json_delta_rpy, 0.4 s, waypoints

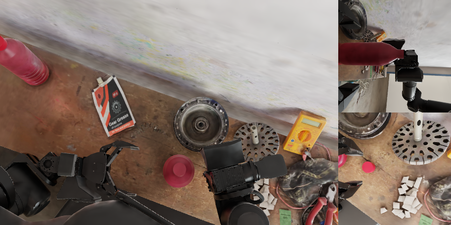R 241 -90 72, 0 0 -100, -74 -67 0, 51. L 157 90 153, 42 -91 0, -91 -42 0, 105. Camera 166 21 982, 18 10 -98, 48 -88 0

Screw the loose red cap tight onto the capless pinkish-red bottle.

{"right": {"position": {"x": 3.1, "y": 1.0, "z": -56.8}, "rotation": {"roll": 0.1, "pitch": 0.0, "yaw": 0.1}, "grip": 0.48}, "left": {"position": {"x": 38.2, "y": -69.8, "z": -7.4}, "rotation": {"roll": -0.2, "pitch": 0.1, "yaw": 0.2}}}
